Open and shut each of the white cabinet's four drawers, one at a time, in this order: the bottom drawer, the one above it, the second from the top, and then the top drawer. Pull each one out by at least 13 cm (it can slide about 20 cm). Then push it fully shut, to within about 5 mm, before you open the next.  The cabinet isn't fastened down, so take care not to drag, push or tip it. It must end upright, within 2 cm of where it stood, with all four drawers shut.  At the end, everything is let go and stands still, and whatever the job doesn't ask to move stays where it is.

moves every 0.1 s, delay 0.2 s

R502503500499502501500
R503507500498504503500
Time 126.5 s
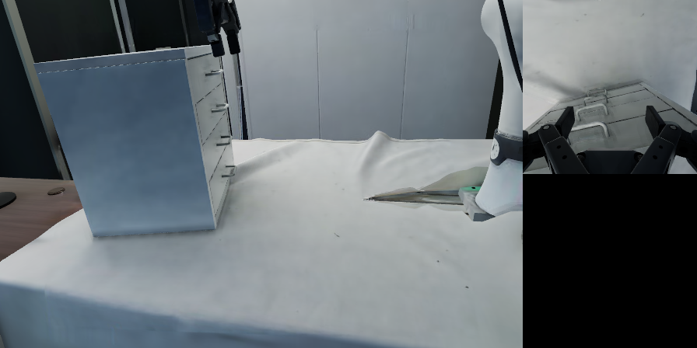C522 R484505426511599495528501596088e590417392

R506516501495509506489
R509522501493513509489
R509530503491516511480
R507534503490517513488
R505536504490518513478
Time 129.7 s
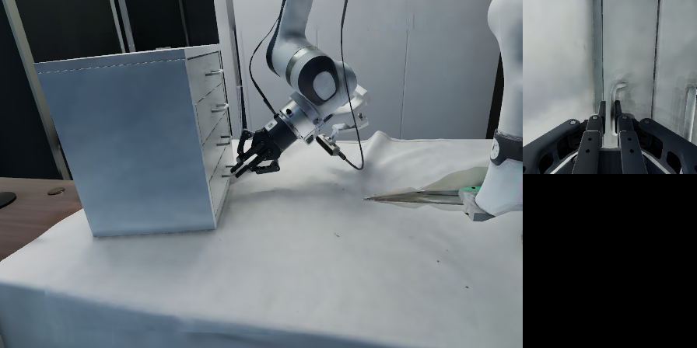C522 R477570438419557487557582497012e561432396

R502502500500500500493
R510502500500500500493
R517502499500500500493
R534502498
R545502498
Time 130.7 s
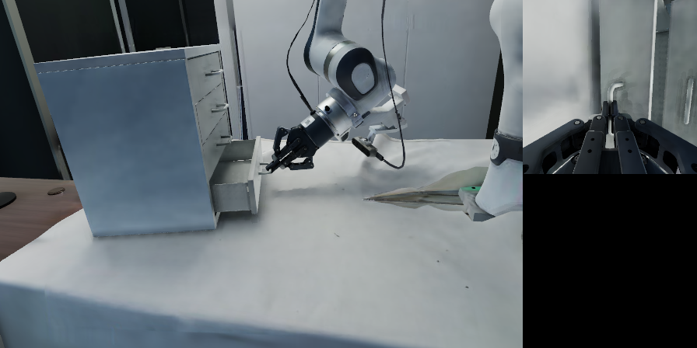C522 R504570437418556488557582497007e572426400

R519501498
R508501498
R504501498
R502501498
R502501498
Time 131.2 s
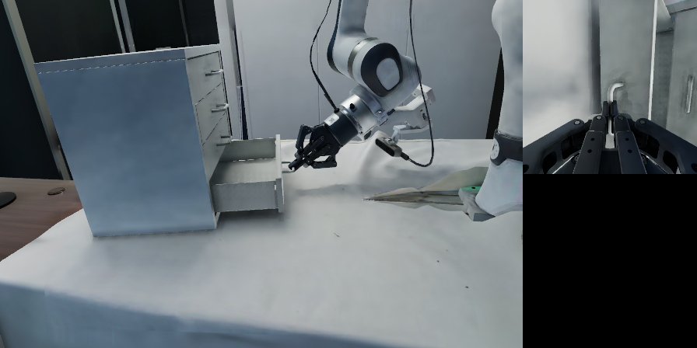C522 R512570436418556488557582497007e576423401

R502501498
R502501498
R502501498
R502501498
R501501498
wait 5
R490501500
R480500501
R456500502
R440500502
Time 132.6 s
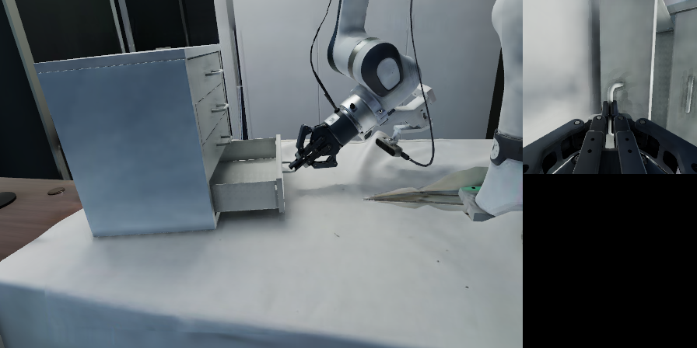C522 R510570436418556487557582497007e574425401

R436500503
R443501503
R460501502
R469501502
R481501501
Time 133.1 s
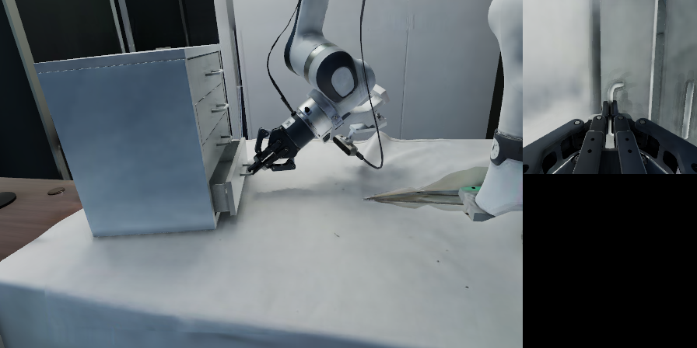C522 R483570438419556487557582497007e565430397

R486501501
R491501501
R492501501
R493501501
R493501501
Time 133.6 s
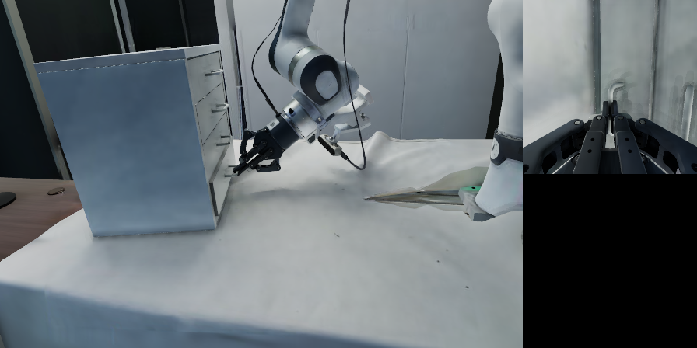C522 R478570438419556487557582497007e562432396

R494501501
R494501501
R497501501500501500515
R499501501500501500515
R503498500500501500519
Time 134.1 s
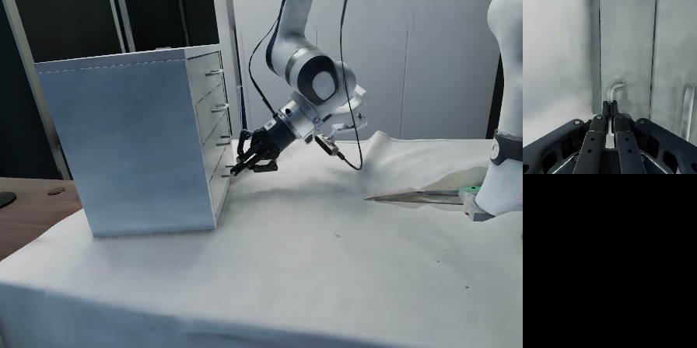C522 R477570438419556487557582497007e562432396

R506493500500500501511
R517483501499499501500
R526477501
R520462501498498501500
R509453500498497501500
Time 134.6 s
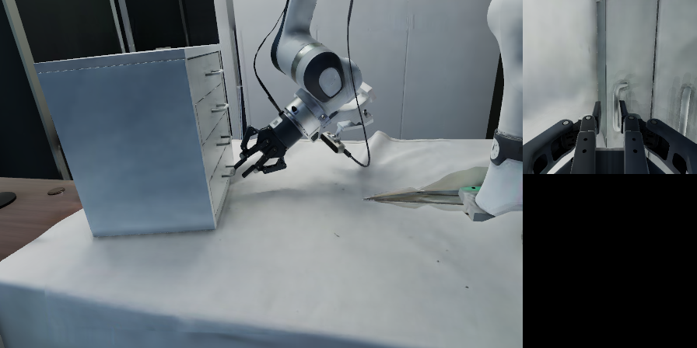C522 R484567437419557486558581497026e567428396

R492455501497497501500
R486464502498498500500
R488483500
R492491501
R497496501
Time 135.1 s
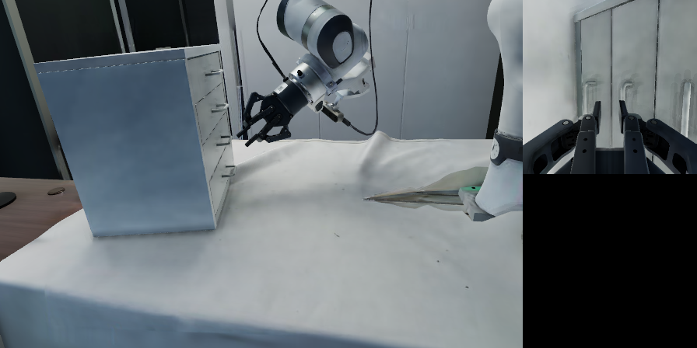C522 R483549437420557480558581498026e582420397

R499497502
R498497502
R498496502
R498497502
R499498501
hold
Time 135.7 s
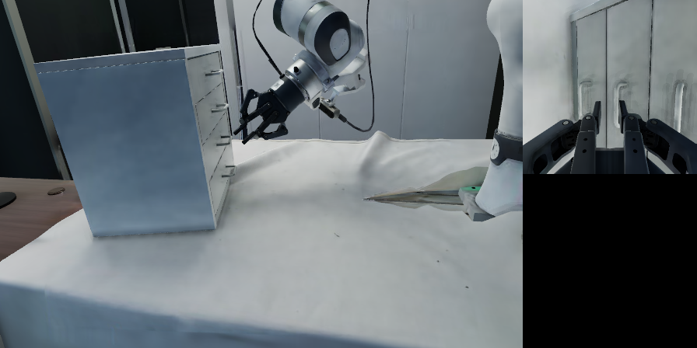C522 R483548438420556480558582497026e582420397

hold
R492504501
R484507501
R482509501500500500486
R486508500500500500486
R494503501500500500481
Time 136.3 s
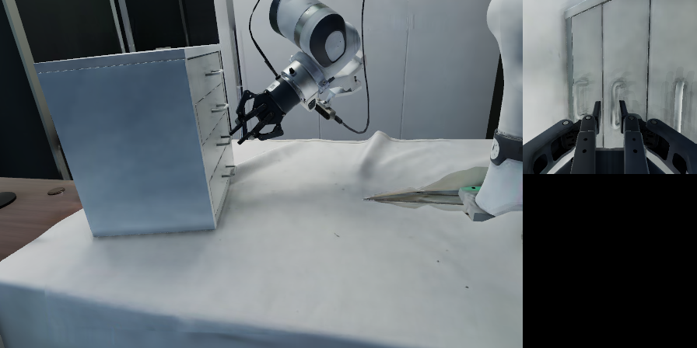C522 R478550438419556480558582497023e579421396

R498501502500500500490
R500501501500500500488
R502502501500500499493
R509502500500500500493
R517502500500500499493
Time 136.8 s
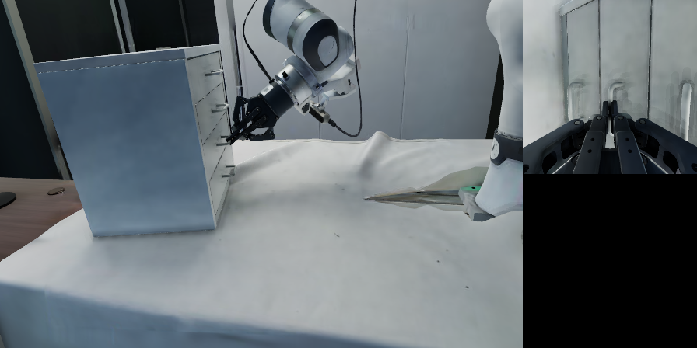C522 R476550438419555480557582497007e578422396

R535502499
R546502499
R555502498
R556502498
R550502498
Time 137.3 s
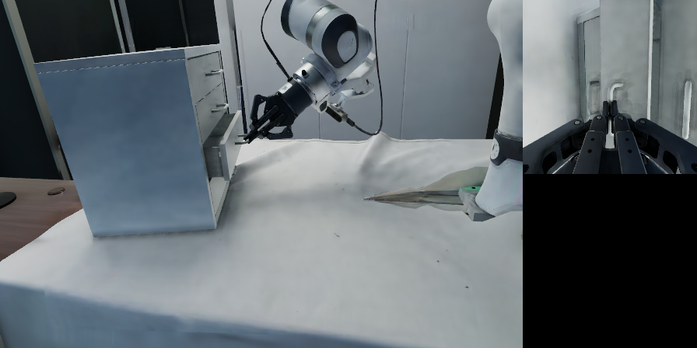C522 R492550437419556480557582497007e587419398

R544502498
R531502499
R521502499
R509501500
R504501500
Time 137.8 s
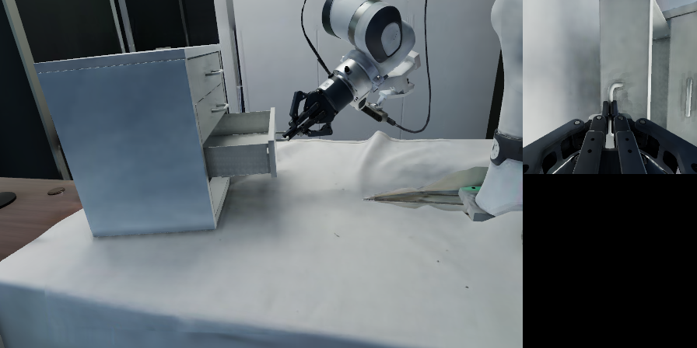C522 R511550436419555480557582496007e601415400

R502501500
R502501500
R502501500
R502501500
hold
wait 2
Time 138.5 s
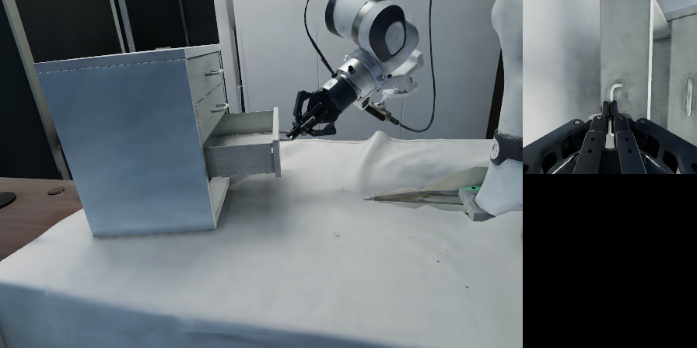C522 R512550436419556480557582497007e600415399

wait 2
R490501501
R479500501
R456500502
R441500503
R437500503
R442501503
R459501503
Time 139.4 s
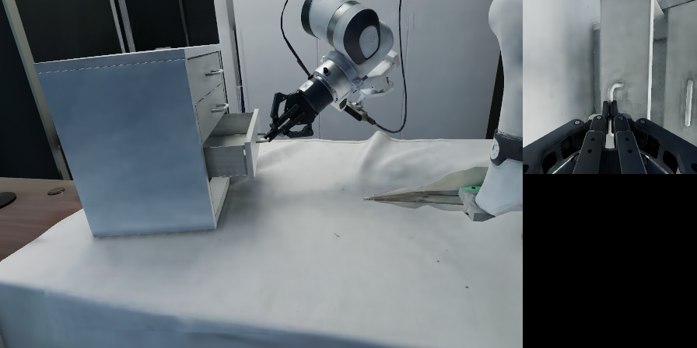C522 R492550437420557480558581497007e589418398

R469501502
R481501502
R486501502
R490501501
R492501501
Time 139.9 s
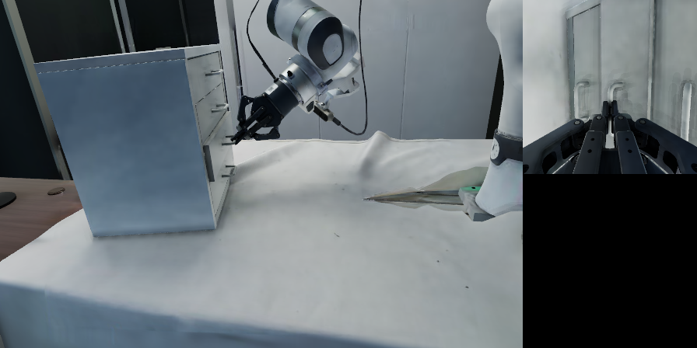C522 R478550438420556480558581497007e578422396

R494501501
R494501501
R494501501
R493501501
R496501501500500501515
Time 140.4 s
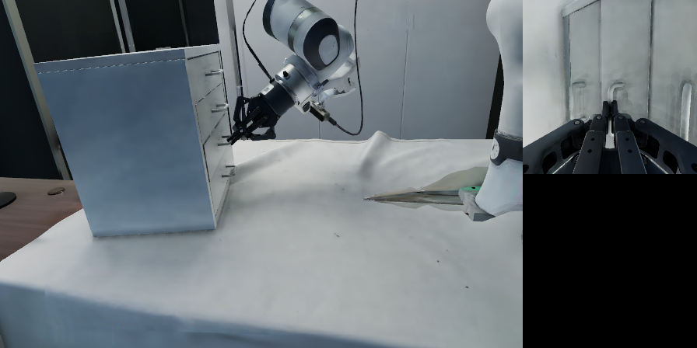C522 R477550438420556480558581497007e577422396

R498501501500500501515
R503498501500500501519
R506493499500500501511
R517484497499499501500
R525478497498498501500
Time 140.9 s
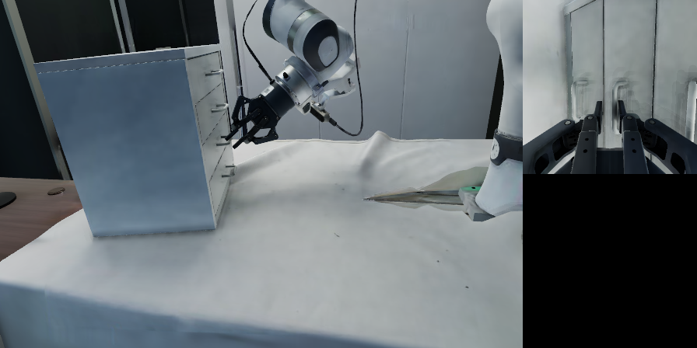C522 R478551438420557480558581497026e580421396

R520463498497498502500
R510454499497497502500
R494456498498497501500
R486466498498497500500
R487483497
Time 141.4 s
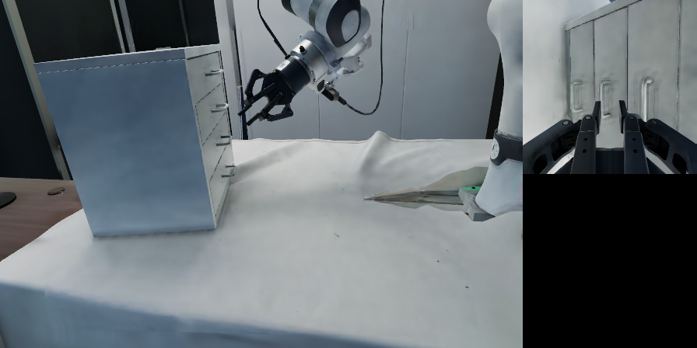C522 R486533438420555476557582497026e595416397

R491492497
R497497499
R498497499
R497497499
R497497499
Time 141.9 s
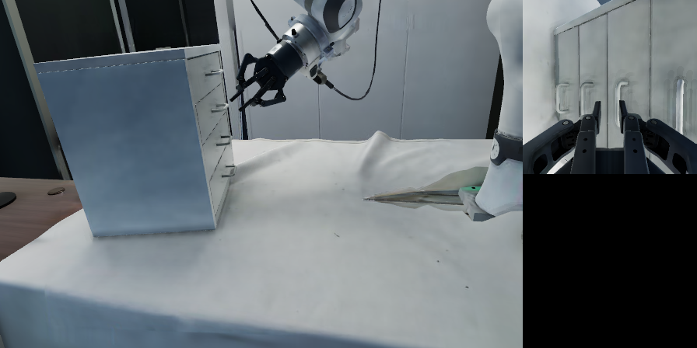C522 R483529438421555474558582497026e599415397

R497497498
R497497498
R498498499
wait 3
R492503500
R484507500
R483510501500500499486
R487508501500500499486
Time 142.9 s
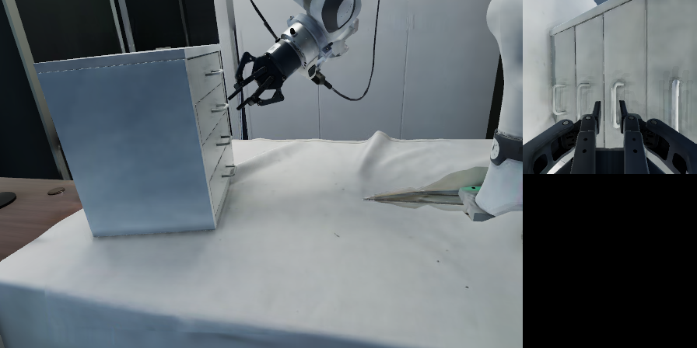C522 R480529438420554474557582496026e597415397

R494502502500500500481
R498500501500500501490
R501502501500500500488
R502503501500500500493
R510503500500500500493
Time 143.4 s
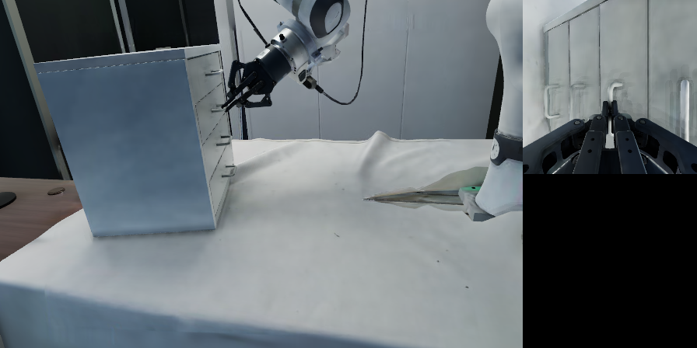C522 R476531438420554473557582496007e592416397

R517503500500500500493
R535503499
R546503498
R555503498
R557503498
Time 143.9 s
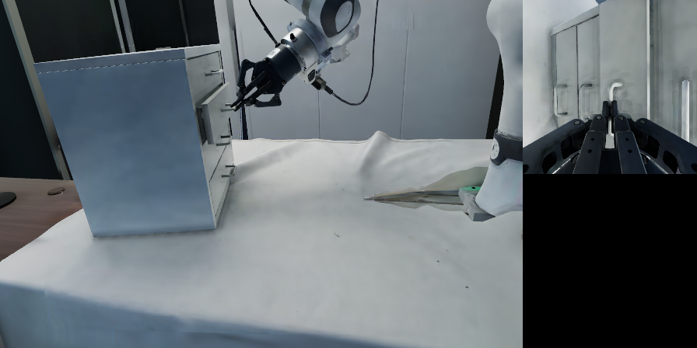C522 R487531437420554473557582496007e601415397

R551502498
R546502498
R531502499
R521502499
R508502500
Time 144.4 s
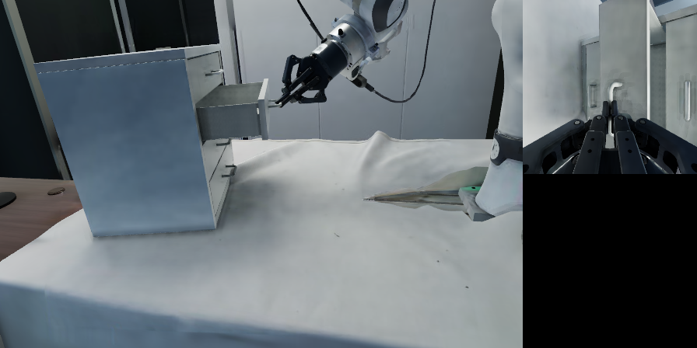C522 R510531436420554474556583496007e622414397

R504502500
R502502500
R502502500
R502502500
R502502500
R502502500
R501502500
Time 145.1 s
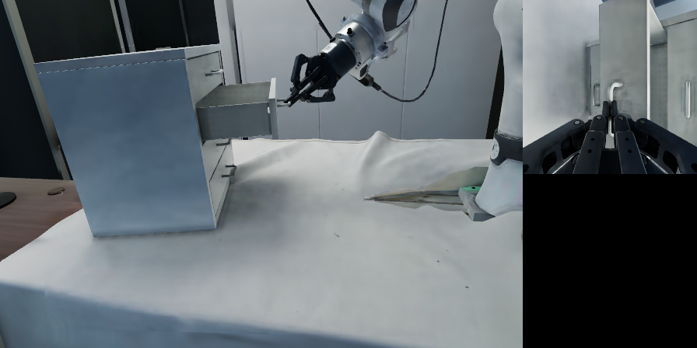C522 R512531436420554473557582496007e624415397

R501502500
R501502500
R501502500
R501502500
R501502500
R491501500
R480501501
R457500502
R441500503
R438500503
R443501503
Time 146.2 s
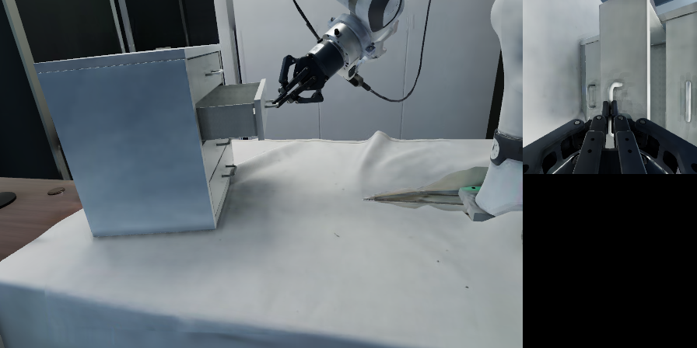C522 R499531437420555473557582496007e614414398

R460501502
R470501502
R482501502
R487501501
R490501501
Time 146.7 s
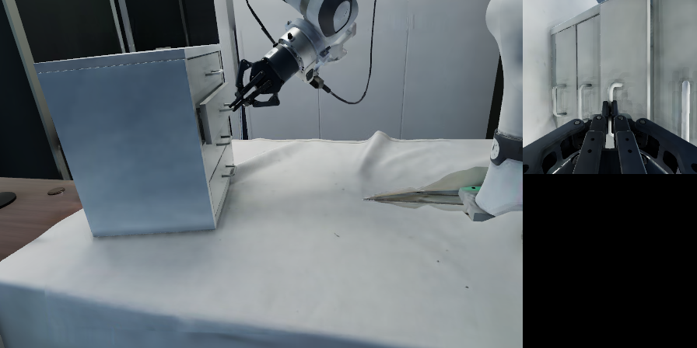C522 R479531437421555473557582497007e595416397

R492501501
R493501501
R494501501
R494501501
R494501501
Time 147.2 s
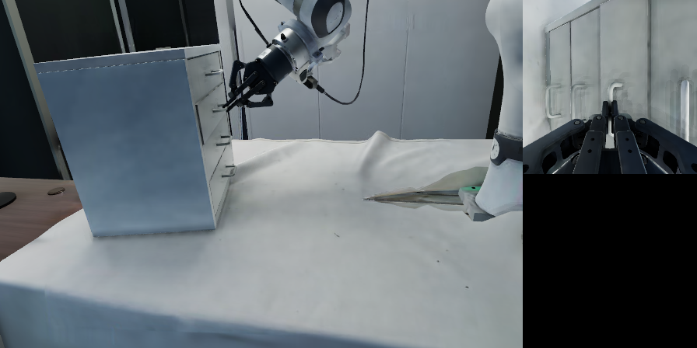C522 R477531438421555473557582497007e592417397

R497501501500500500515
R499501501500500500515
R503498501500500500519
R506492499500500501511
R517483498499499501500
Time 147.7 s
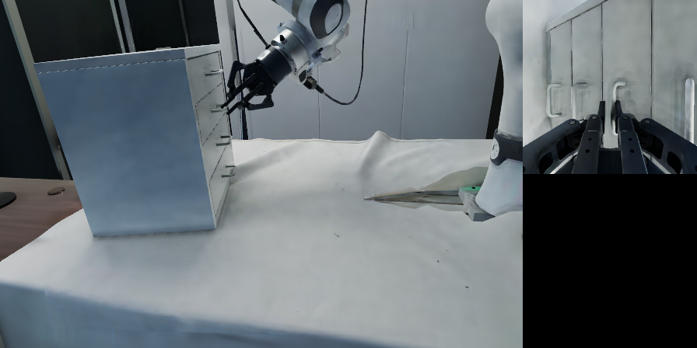C522 R477532438421556474558581497023e594416397

R526478497498498501500
R521463498498497501500
R510453499498497501500
R492455498498497501500
R485466498498497500500
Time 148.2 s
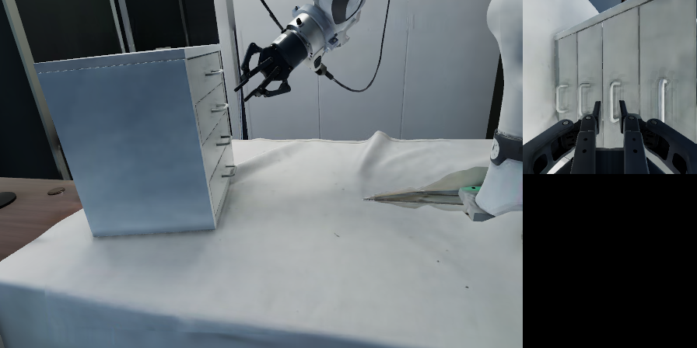C522 R487519438421554470558582497026e607414398

R488484499
R493491499
R497496499
R498497498
R497496499
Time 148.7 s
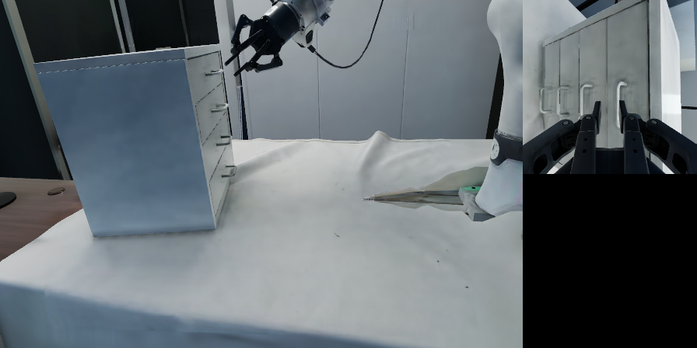C522 R483510438423554468558581497026e612414397

R497496499
R497496499
R497497499
R498498499
hold
hold
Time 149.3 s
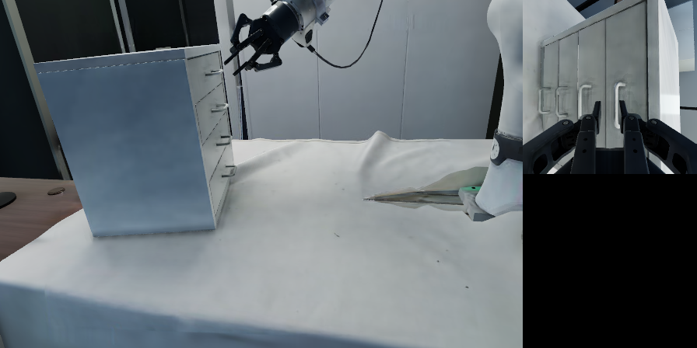C522 R482509438422554467558582497026e611414397

hold
R492503500
R484507500
R482508500500499500486
R486506500500500500486
R495501502500500501481
R499500501500500501490
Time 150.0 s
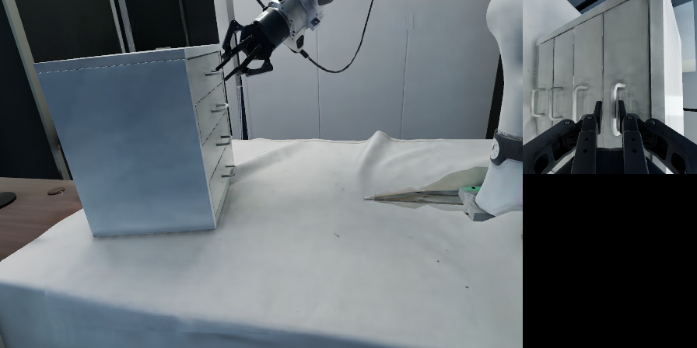C522 R476512438423554467558581497014e605414397

R501501500500500500488
R503502500500500499493
R510502499500500499493
R518502499500500499493
R535502498
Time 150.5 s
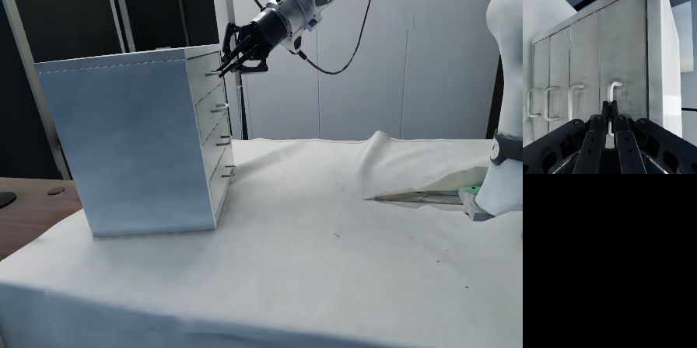C522 R476512438422553467557582497007e607414397

R546502498
R555502497
R557502497
R551501497
R545501497
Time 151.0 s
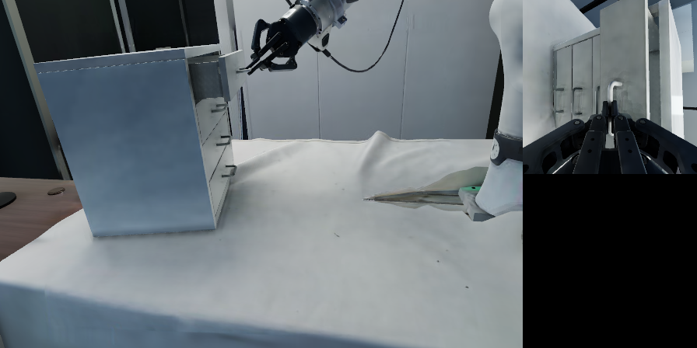C522 R497512437422553467557582497007e624415396

R531501498
R521501498
R509501499
R503501499
hold
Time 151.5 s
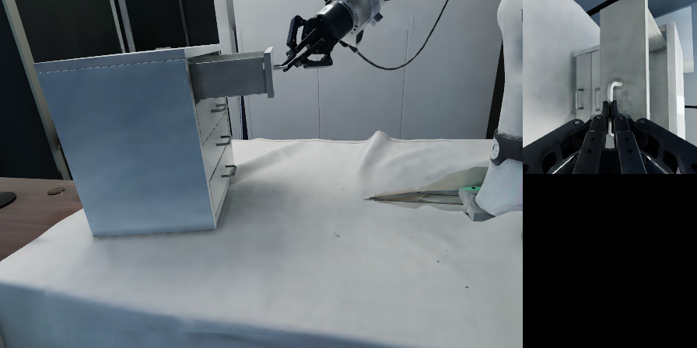C522 R512512436422553467557582497007e640418392

hold
hold
hold
hold
hold
hold
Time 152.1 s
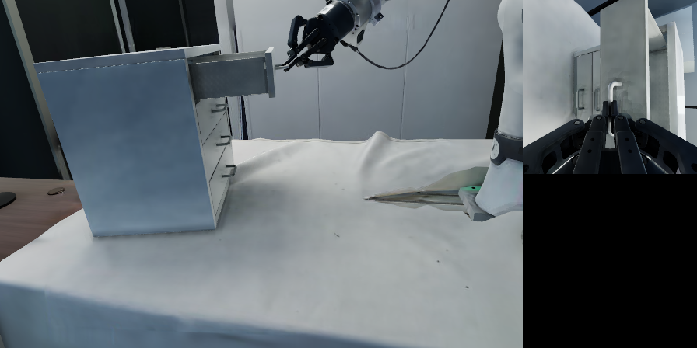C522 R512512436422553467558582497007e638417393

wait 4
R490501500
R479500501
R456500502
R441500502
R438500503
R443500502
R460500502
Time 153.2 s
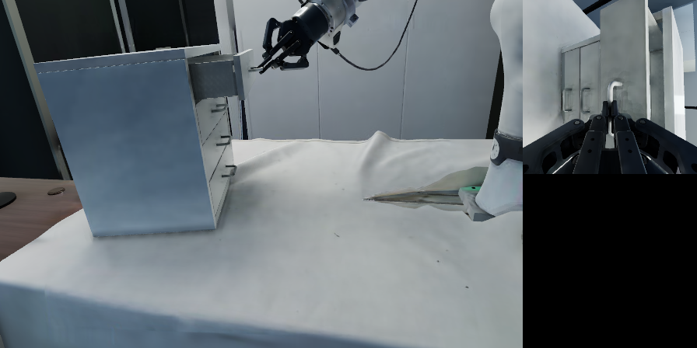C522 R492512437423554467558581497007e624415397

R470500501
R481501501
R486501501
R490501501
R492501500
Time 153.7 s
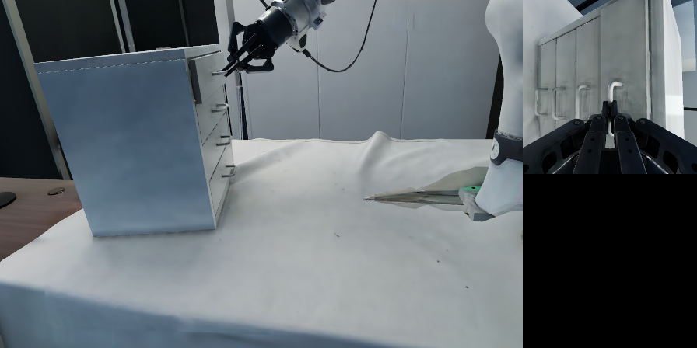C522 R478512438423554467558581497007e607414398

R494501500
R494501500
R494501500
R494501500
R496501500500500501515
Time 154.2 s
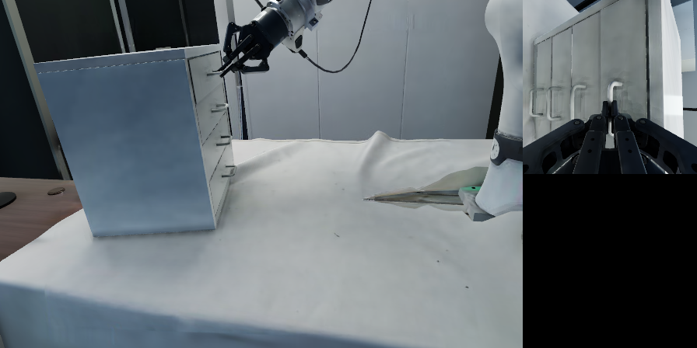C522 R476512438423554467558581497007e605414397

R499500500500500501515
R504498500500500501519
R506492501500500501510
R516484502500500501516
R524482501500500501513
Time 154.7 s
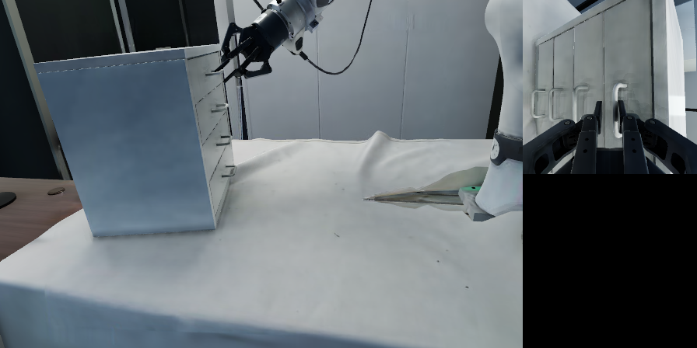C522 R478512437423554467558581497026e608414397

R530480500500500501540
R530482499500500501533
R523486500500500500540
R516488500500500501540
R506493500500500500534
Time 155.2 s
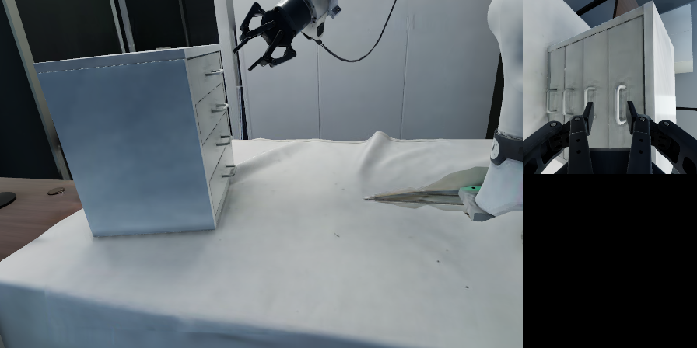C522 R492505437422553467558582497053e624415397

R500495500500500501526
R498497502501500500517
R498497503501501501508
R498497503
R498496501
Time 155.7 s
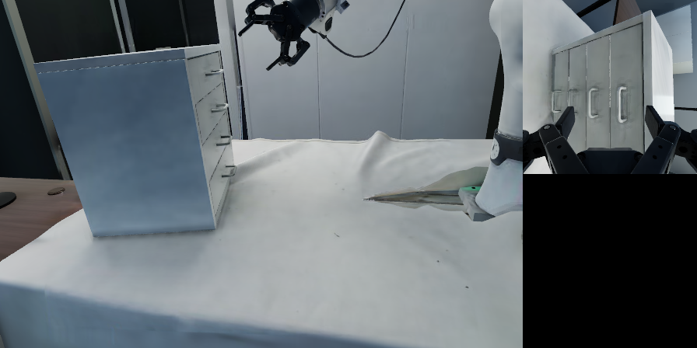C522 R494504437423554467558581497088e629415397

R498497501
R499498501
hold
hold
hold
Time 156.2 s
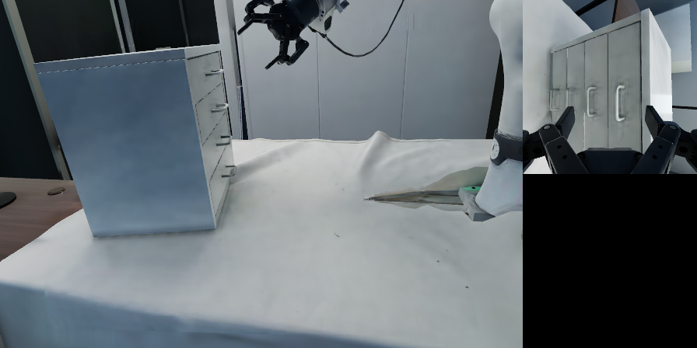C522 R493503437422553467557582497087e629415396

hold
hold
hold
hold
hold
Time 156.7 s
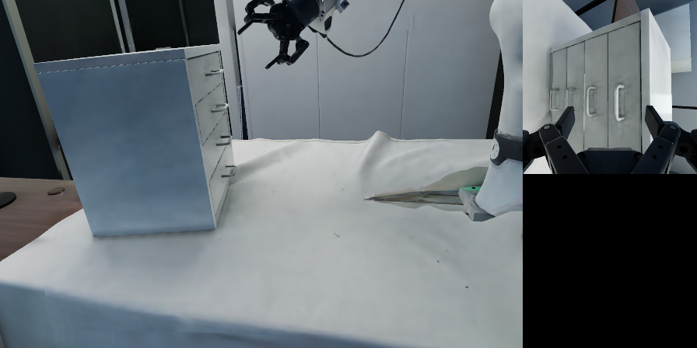C522 R493503437422553467557582497087e629415396

hold
hold
hold
hold
hold
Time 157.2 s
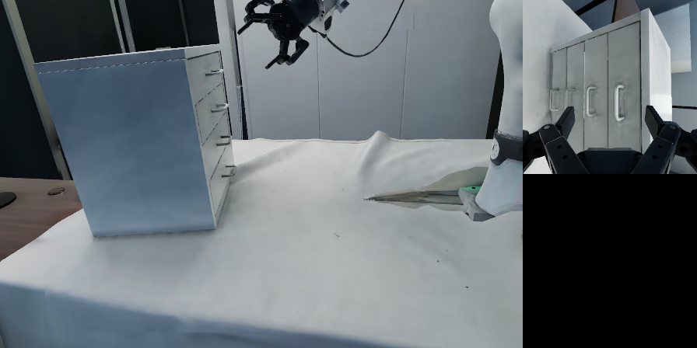C522 R493503437422553467557582497087e629415396

done
